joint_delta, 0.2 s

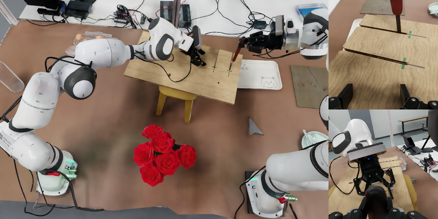R joints -5 1 1 -121 75 105 -111, 568 -326 400, 14 93 -34, 97 -20 -15, 32. L joints -31 52 -26 -68 -23 150 62, 575 -172 257, 7 -74 -67, -100 -9 0, 71. Camera -206 -18 1196, 44 3 -90, 9 -100 2

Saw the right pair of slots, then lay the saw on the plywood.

R500502498499515488486468 L499512504507504496502499
